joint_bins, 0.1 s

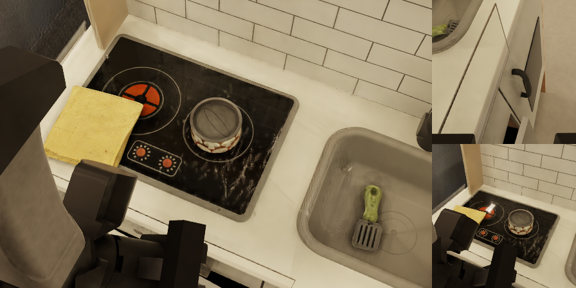R joints 4 113 13 36 47 72, 232 -80 26, 35 -71 -61, -94 -27 -22, 16. Camera 92 -169 675, 43 19 -88, 41 -91 0

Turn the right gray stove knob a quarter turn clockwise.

127 131 128 131 128 127 58
